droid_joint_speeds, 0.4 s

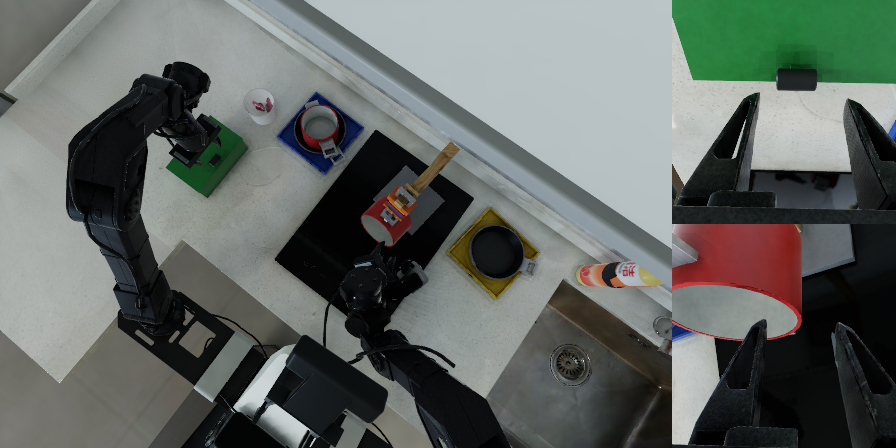R joints 58 114 -59 -27 -47 58, 348 -6 130, 77 12 -63, -26 -84 -48, 39. L joints 24 103 -80 50 -8 -66, 314 445 123, 1 -1 -100, 100 -3 1, 48. Camera 235 47 900, 14 9 -99, 56 -83 0

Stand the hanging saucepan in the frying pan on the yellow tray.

[-0.08, 0.08, -0.07, -0.03, 0.09, -0.01, 0.65, 0.00, 0.00, 0.00, 0.00, 0.00, 0.00, 0.52]
